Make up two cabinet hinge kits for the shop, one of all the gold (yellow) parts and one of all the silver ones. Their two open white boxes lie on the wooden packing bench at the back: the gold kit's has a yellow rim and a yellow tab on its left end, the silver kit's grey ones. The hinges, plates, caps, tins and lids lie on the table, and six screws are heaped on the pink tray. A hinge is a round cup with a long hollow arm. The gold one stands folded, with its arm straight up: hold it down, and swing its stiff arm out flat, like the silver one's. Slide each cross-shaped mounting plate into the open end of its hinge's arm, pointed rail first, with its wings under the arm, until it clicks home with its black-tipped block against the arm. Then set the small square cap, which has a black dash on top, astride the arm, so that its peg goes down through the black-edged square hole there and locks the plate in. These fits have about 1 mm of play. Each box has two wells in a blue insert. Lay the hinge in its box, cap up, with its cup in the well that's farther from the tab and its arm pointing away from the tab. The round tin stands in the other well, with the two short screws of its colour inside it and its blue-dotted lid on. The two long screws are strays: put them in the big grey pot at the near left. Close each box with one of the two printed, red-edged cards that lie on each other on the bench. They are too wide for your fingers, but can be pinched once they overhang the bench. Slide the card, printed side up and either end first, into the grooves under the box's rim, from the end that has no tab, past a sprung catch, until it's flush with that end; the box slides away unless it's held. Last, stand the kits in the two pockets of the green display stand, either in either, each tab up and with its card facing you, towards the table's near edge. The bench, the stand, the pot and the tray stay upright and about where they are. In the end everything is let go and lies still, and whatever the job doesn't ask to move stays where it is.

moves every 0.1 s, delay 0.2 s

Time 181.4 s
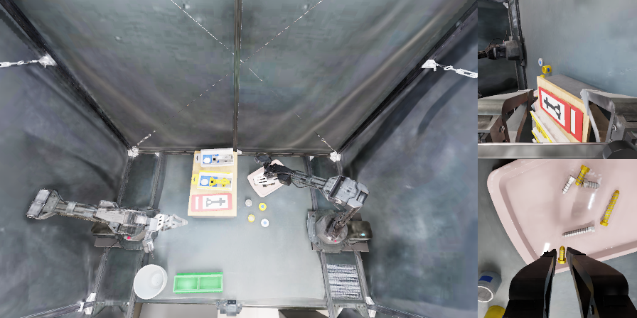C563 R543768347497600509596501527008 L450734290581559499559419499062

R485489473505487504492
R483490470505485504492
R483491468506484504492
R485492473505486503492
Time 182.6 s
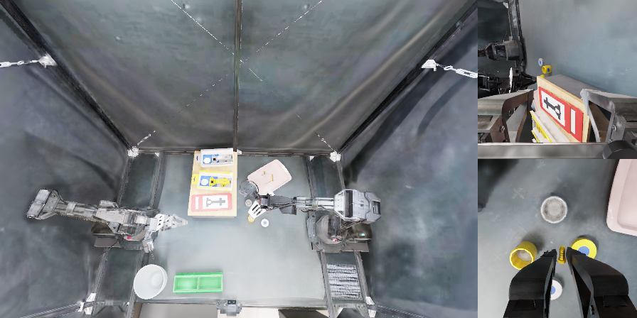C563 R530764316481596518570500571008 L450734290581559499559419499062

R490499484502492502492
R492499486501494502492
R493500489501495501492
R495501490501496501492
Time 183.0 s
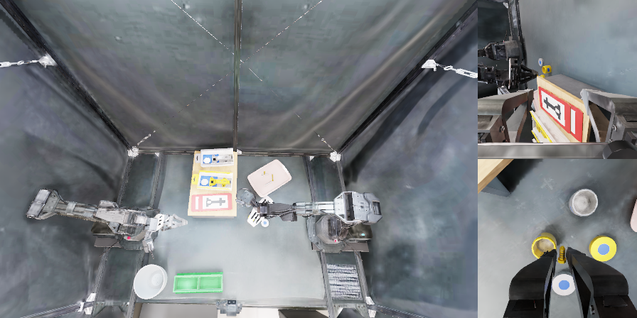C563 R527764309477596518562500578008 L450734290581559499559419499062

R495502491501496500492
R495504492501496500492
R494504492501496500492
R494503493501497500492
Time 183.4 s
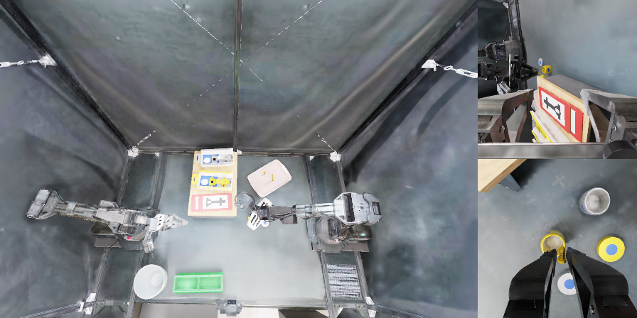C563 R526764307476595518559499581008 L450734290581559499559419499062

R495502495
R495499497
R495498498
R496498499
